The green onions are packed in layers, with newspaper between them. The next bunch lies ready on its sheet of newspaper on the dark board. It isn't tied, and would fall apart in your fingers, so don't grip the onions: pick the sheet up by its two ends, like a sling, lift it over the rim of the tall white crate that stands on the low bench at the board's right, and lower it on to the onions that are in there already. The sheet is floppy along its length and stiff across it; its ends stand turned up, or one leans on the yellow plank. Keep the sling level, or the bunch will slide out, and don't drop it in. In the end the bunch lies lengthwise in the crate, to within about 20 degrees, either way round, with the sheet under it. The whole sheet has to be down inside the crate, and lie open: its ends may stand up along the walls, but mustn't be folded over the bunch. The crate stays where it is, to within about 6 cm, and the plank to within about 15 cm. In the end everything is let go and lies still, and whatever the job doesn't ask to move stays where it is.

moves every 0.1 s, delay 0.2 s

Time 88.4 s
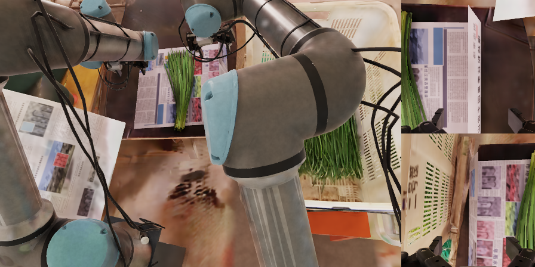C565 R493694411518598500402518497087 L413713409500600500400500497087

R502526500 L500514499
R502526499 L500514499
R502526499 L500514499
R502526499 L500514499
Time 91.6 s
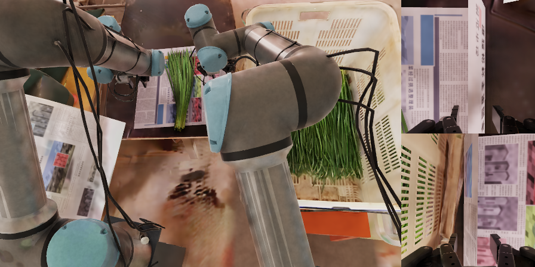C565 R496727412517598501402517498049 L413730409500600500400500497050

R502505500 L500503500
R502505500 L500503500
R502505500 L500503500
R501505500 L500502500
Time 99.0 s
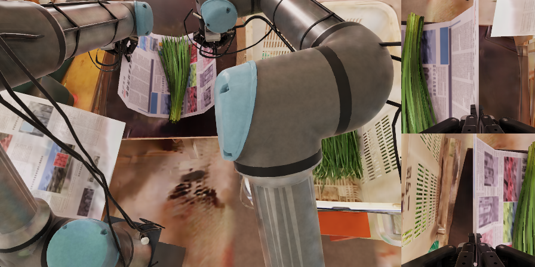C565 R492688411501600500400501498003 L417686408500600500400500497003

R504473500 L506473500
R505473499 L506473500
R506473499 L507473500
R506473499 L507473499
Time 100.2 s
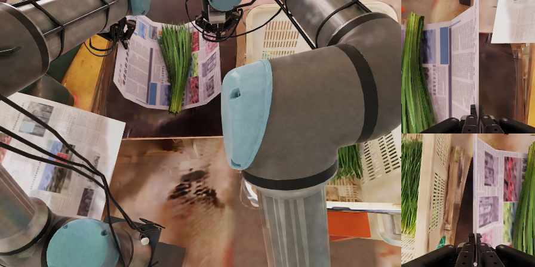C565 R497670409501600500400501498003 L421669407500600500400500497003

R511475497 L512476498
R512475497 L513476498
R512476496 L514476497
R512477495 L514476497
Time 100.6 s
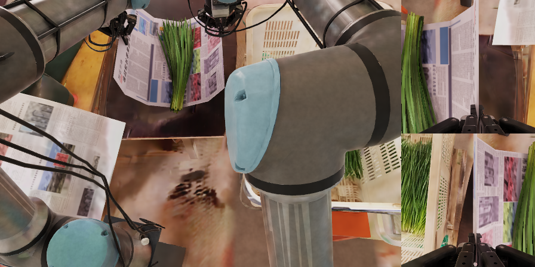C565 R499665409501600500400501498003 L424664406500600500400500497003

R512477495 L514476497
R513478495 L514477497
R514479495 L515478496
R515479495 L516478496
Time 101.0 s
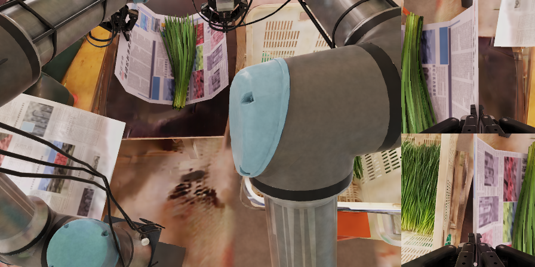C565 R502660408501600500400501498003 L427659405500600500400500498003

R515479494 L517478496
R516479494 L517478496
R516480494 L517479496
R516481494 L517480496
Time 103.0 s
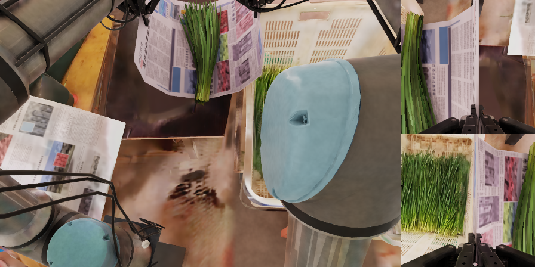C565 R523642401501600500400501499003 L448641399500600500400500499003

R521489492 L523488494
R522490492 L523488494
R522490492 L523489493
R522491492 L523490493
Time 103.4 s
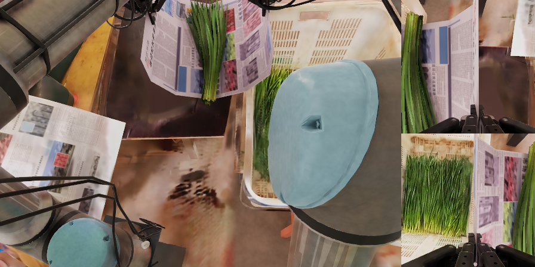C565 R529639399501600500400501499003 L454638398500600500400500499003

R522491491 L524490493
R522492491 L524491493500501500497
R522492491 L524491493
R522493492 L524492493
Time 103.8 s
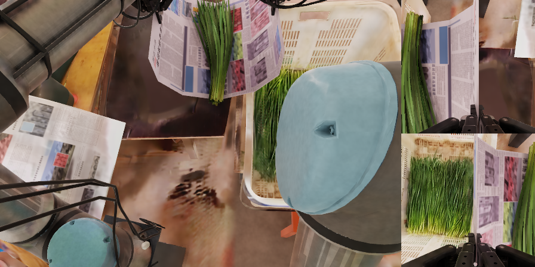C565 R534637397501600500400501499003 L459636396500600500400500500003

R521493492500501500497 L524492493
R521494492 L524493493
R521494492 L524493493
R521495492 L524493493
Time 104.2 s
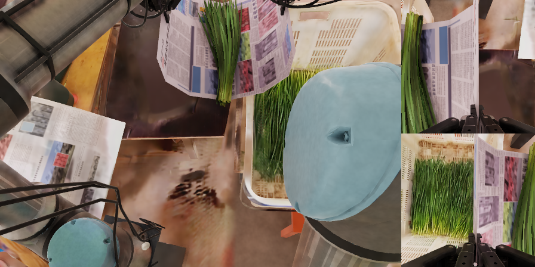C565 R540636395501600499400501500003 L465635394499600500400499500003

R521495492 L524494493501501501497
R521496492501501499497 L525494493
R520496492 L525495493
R520497492 L525496493
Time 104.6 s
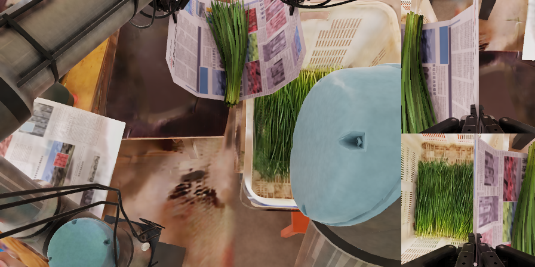C565 R545635393501600499400501500003 L470634393499600500400499501003

R520497492 L525496493
R520497492500500499497 L525497493
R520497492 L525497493500500501497
R520498492500500498497 L525498493
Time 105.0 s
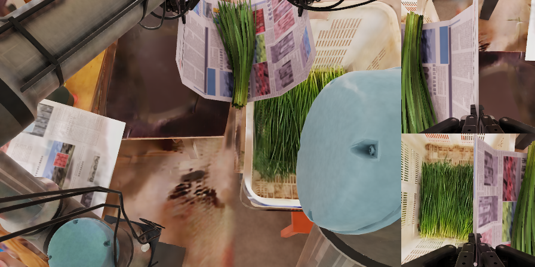C565 R549635391501600500400501501003 L475634391498600500400498501003

R520499492 L525499494
R520499492 L525500494500501502497
R520500492 L525500494
R519500492501501498497 L525501493
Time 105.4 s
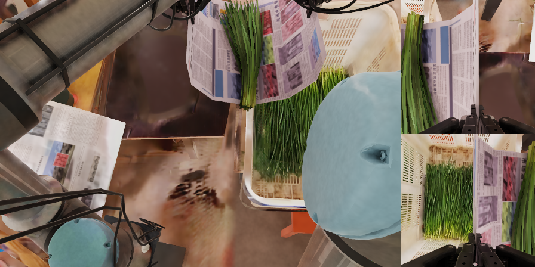C565 R554635389503600499400503501003 L482633390498600500400498501003

R519500492 L524501493
R519501493 L524502493
R519501493 L524502493500500501497
R519502493 L525503493
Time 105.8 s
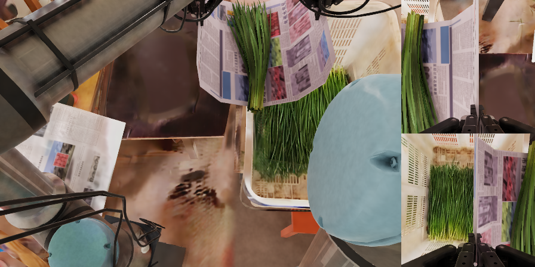C565 R558635388504600500400504501003 L487634388496600500400496502003

R519502493500500498497 L525503493500500502497
R519502493 L525503493
R518502493 L524503494
R518503493 L524504494501501502497
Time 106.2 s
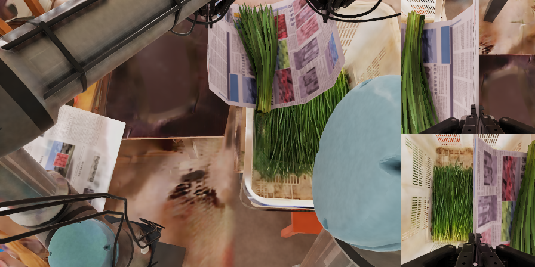C565 R564636386505600500400505502003 L493635387495600500400495502003

R518504493500501498497 L524505494
R518505492 L524505493
R518505493 L524506493
R518505493 L525506493500501501497
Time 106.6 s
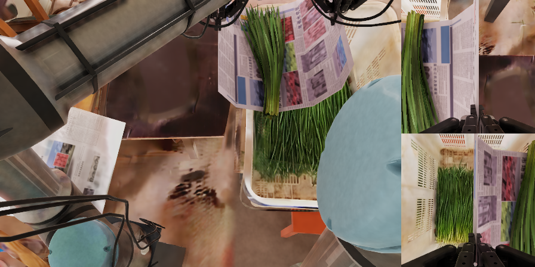C565 R568637384506600499400506502003 L498636385494600500400494503003

R518505493 L524506494
R518506493501500498497 L524507494
R518507493 L524507494500500502497
R517507493 L523508493
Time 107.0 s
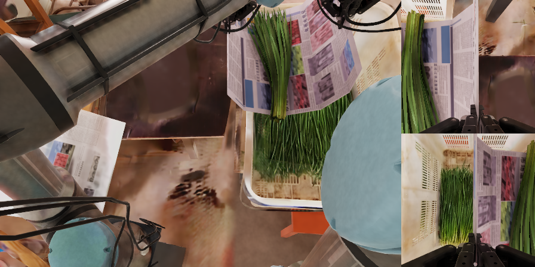C565 R572639382507600499400507503003 L504638384493600501400493503003

R517508493 L523509493
R517508493 L523509493
R517508493500501499497 L523509494500501501497
R517509493 L523509494
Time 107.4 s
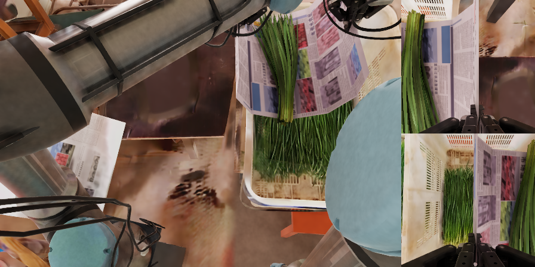C565 R577641381508600500400508503003 L509640382491600500400491503003

R517509493500501498497 L523510494
R517510494 L522511494500501501497
R517511494 L522512494
R517511494 L522512494
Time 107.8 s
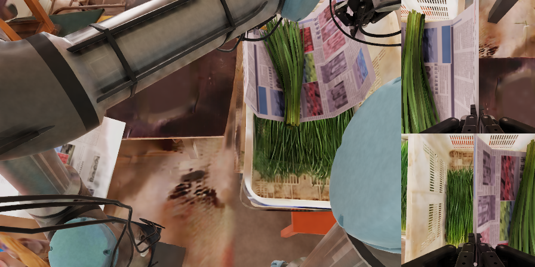C565 R581643379509600499400509503003 L514642381491600500401491504003

R517511494 L522512494501500501497
R516512494 L521512494
R516512494500500499497 L521513494
R515513494 L520514494500500501497
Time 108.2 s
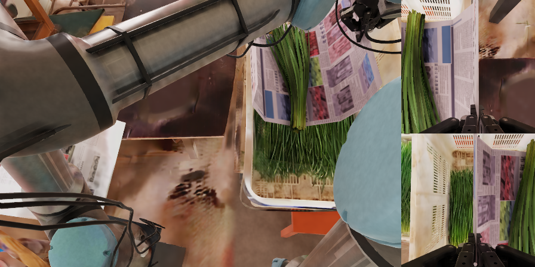C565 R585646378510600499401510503003 L519645380490599500401490504003

R515514494 L520515495
R515515494500500498497 L520515495
R515515494 L520515495
R515517494 L519516495500500501497
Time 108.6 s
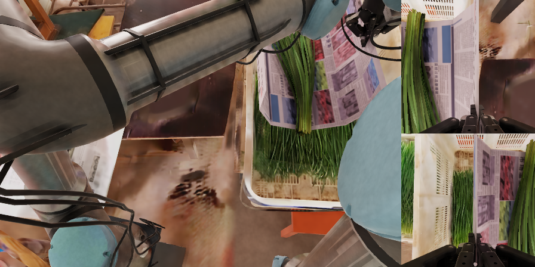C565 R588649376510599499401510503003 L524649378489599501401489504003

R515518495 L518516495
R514519495 L518517495
R514519495 L517518495
R513520495 L517518495
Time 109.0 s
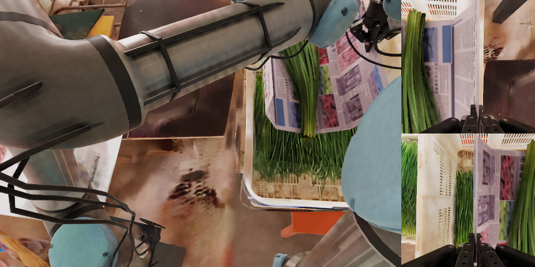C565 R592653375512599499401512503003 L528653377488599500401488504003

R513519495 L517518495501501500497
R512520495 L515519495
R512521496500501499497 L514520495
R512522496 L513521495
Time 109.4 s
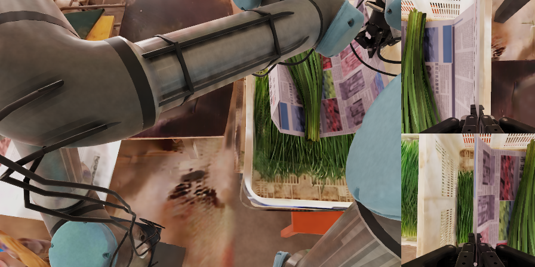C565 R595658374512599499401512503003 L532657376488599501401488504003

R511522496 L513521495
R511522496 L513522496
R511522496 L513522496
R510522496 L512522496
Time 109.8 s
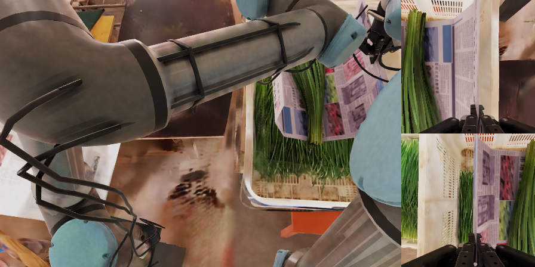C565 R598663373512599499401512504003 L535662375488599501401488505003

R509523497 L511522496
R508523497 L510523496
R508524497 L509523496
R508524497 L509523496
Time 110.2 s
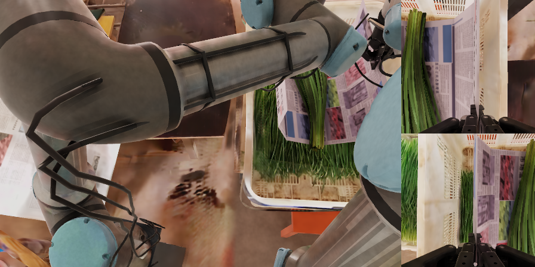C565 R600668372512599499401512504003 L537668375488599501401488505003

R508524497 L509523496
R507524498 L508524497
R506524498 L507524497
R505525498 L507524498500500501497
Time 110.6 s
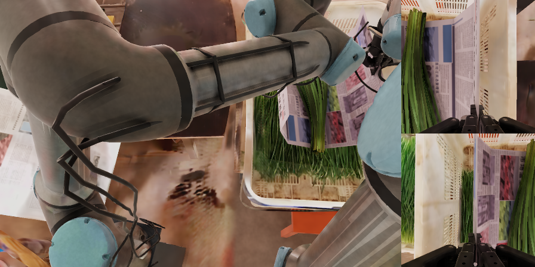C565 R602674371513599499401513504003 L539673374488599501401488505003

R504525498 L506524498
R504525499 L506524498
R504525499 L505524498
R503525499 L504524498
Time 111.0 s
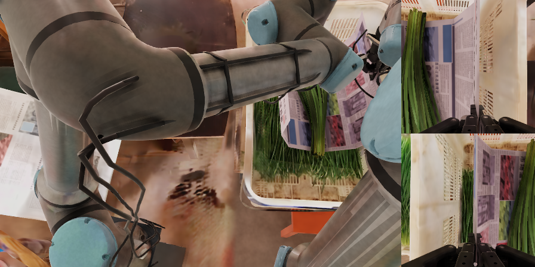C565 R603679371513599499401513504003 L540678374487599501401487505003

R502525499 L504525498
R501525499 L503525498
R501525500 L503525498
R501525500 L502525499
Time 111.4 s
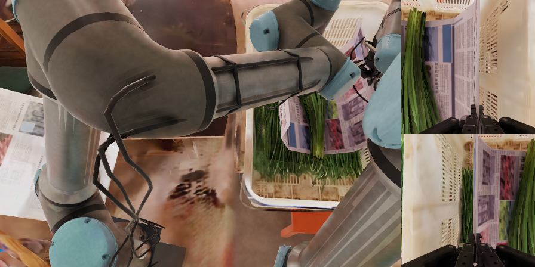C565 R604685371513599499401513504003 L541685374487599501401487505003

R501525500 L502525499
R501525500 L502525499
R500525500 L502525499
R500525500 L501525499
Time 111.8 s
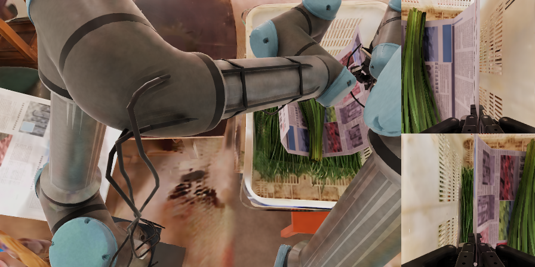C565 R605691371513599499401513504003 L541691373487599501401487505003

R500526500 L501525499
R500526500 L501525499
R500525500 L501524499
R500525500 L501524499
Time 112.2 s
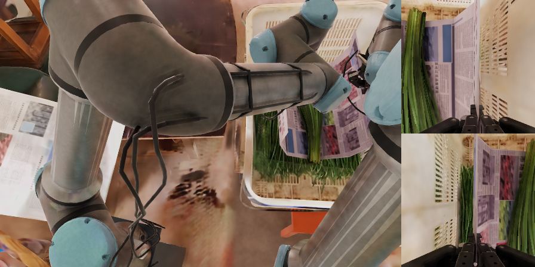C565 R605697371513599499401513504003 L541696373487599501401487505003

R501525500500500499497 L500524499500500501497
R501525500 L499525499
R501525500500500498497 L499525499500500502497
R501526500 L499525499
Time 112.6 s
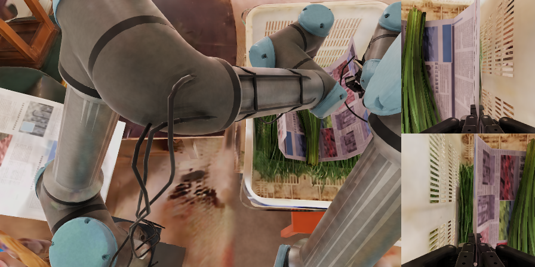C565 R605702370513599499401513504003 L541702373487599501401487505003

R501525500500500497497 L499525499500500502497
R502525500500500497497 L499525499500500503497
R502525500500500497497 L498525499500500503497
R503525500500500496497 L498524499500500504497
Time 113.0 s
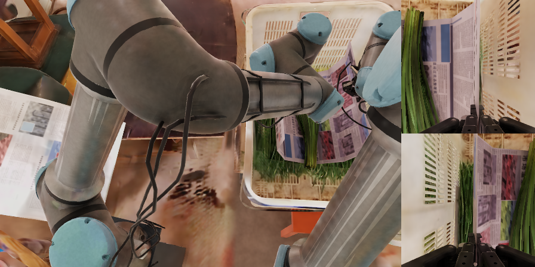C565 R605709370515599499401515504003 L541709373485599501401485505003

R503524500500500496497 L499523500500500503497
R503523500500500496497 L499522500500500503497
R502522500500500497497 L499521500500500503497
R502519500 L499518500
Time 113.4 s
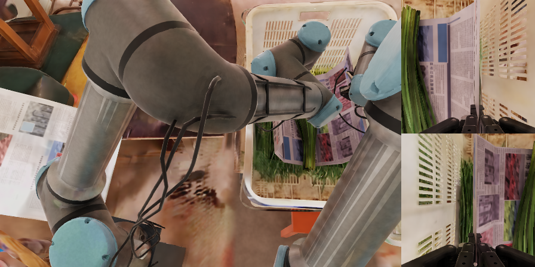C565 R606715370518598499402518504003 L540715373482598501402482505003

R501518500500500498497 L500517500
R501516500 L500515500501500502497
R501515500 L500514500
R500514500 L501513500
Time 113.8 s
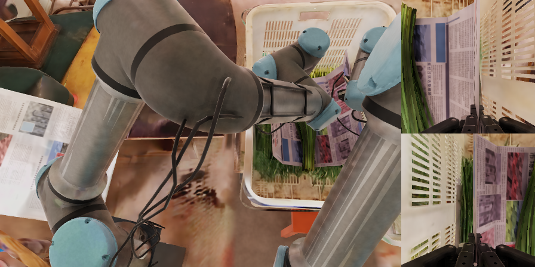C565 R607719370520598499402520504003 L539719373480598501402480505003

R500513500500500499497 L501511500
R500511500 L501510500
R500510500 L501509500500500501497
R500509500 L501508500
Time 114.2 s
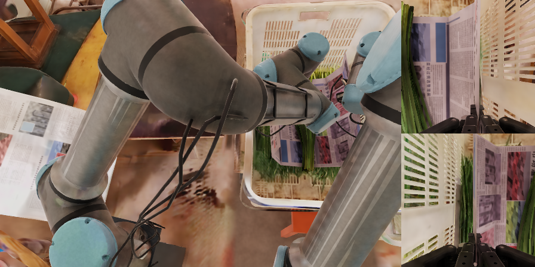C565 R607723370520598499402520504003 L539722373479598502402479505003

R500508501500500499497 L501508500
R500507501 L501507499
R500507501 L501506499
R500506501 L502505499
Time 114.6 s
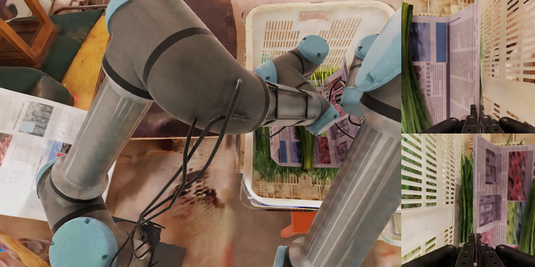C565 R607725370521598499402521504003 L539724373478598501403478505003

R500505501 L502505499
R500505501 L502505500
R500505501 L502504500
R500505501500500499497 L501504500
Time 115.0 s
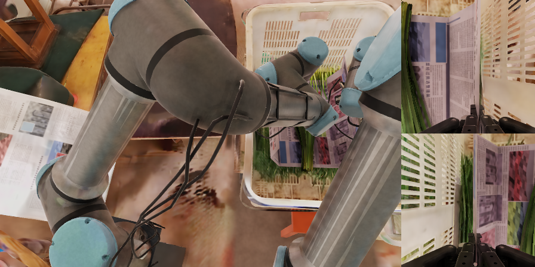C565 R607726370521598499402521504003 L539726373478598501403478505003

R500505501 L501504500
R500505501 L501504500
R499504501 L501504500500500501497
R499504501 L501504499
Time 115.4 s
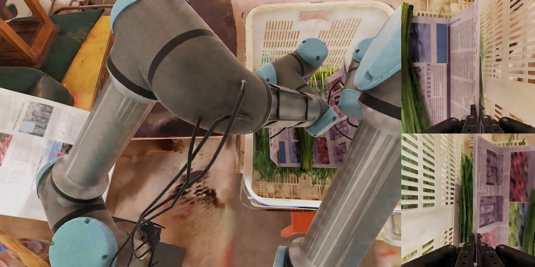C565 R608727370522598499403522504003 L539727373478598502403478505003

R499504501 L501504499
R499505501 L501504499
R499504501 L501503499
R499503501 L502502499
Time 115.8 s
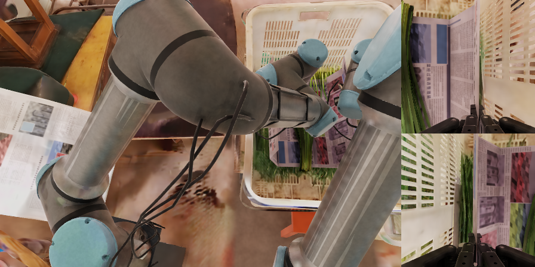C565 R608728370522598499403522504003 L539728373477597501403477505003

R499502501 L502501499
L502501500
hold
hold
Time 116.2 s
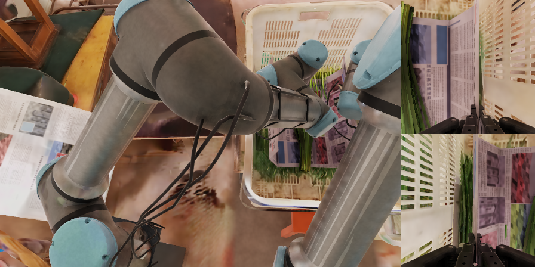C565 R607729370522598499403522504003 L539728373477597501403477505003

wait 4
R501499500500500500540 L500499500500500500540
R501498500500500499540 L500499500500500500540
R501498500500500499540 L500498500500500500540
R501497500500500499540 L500498500500500500540
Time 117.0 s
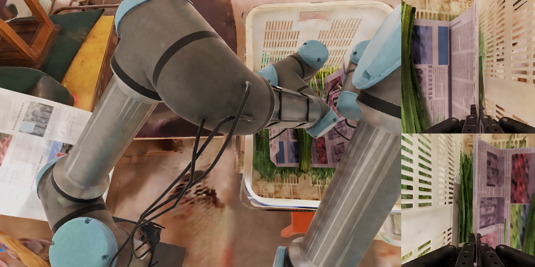C565 R607729370522598499403522504003 L539728373477597502403477505003

R500492500500500500528 L501492500500500499531
R498486500500500501512 L502486500500500499517
R497481500 L503480500
R497483500 L502482500
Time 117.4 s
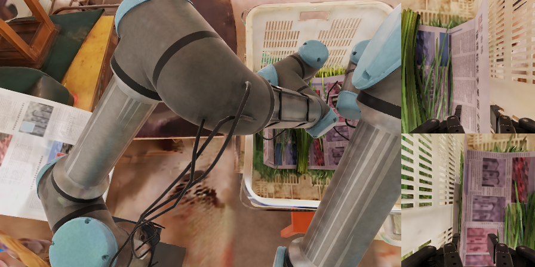C565 R607728370522597499403522504043 L539728373477597501403477505042

R496481500500500502500 L503481499500500498500
R496480500 L504480499
R495478500 L505478499
R496476499500500502500 L505476499500501498500
